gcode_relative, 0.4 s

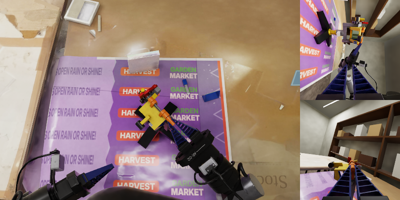R 333 -26 214, 44 79 42, 76 -58 29, 12. L 188 118 161, 72 -69 -7, 11 2 99, 15. Camera 153 -4 862, 34 7 -94, 21 -98 0

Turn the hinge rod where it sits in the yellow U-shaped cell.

T1 G91 G1 X0.4 Y-0.9 Z0.0 A8.4 B10.8 C0.7 S0.0
